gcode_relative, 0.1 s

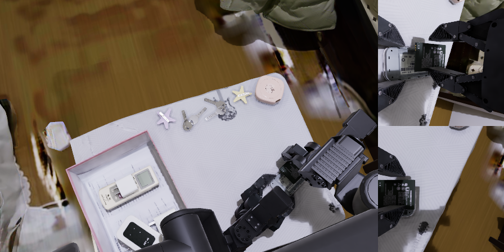R 244 -245 46, 17 -5 -98, -88 -46 -13, 48. L 209 -194 17, 33 -72 -61, -91 -42 0, 56. Camera 159 55 905, 29 -9 -95, -29 -96 0

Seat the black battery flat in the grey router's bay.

T1 G91 G1 X-2.0 Y0.9 Z-2.2 A0.0 B0.0 C0.0 S30.3
T2 G91 G1 X0.0 Y0.0 Z0.0 A0.0 B0.0 C0.0 S45.9
